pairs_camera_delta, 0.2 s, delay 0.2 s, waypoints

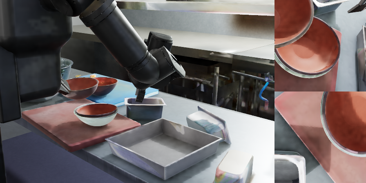R 8 18 1371, -25 86 44, -3 -46 89, 46. L -277 -5 1317, 64 71 29, -40 64 -65, 5. Camera 533, 0 -96 -29

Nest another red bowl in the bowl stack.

R: position x=+48 y=-11 z=+51 rotation rx=-4.8 ry=+3.9 rz=-1.9 grip=+1 | L: position x=+56 y=+23 z=-48 rotation rx=+0.4 ry=+22.9 rz=+6.4 grip=-5
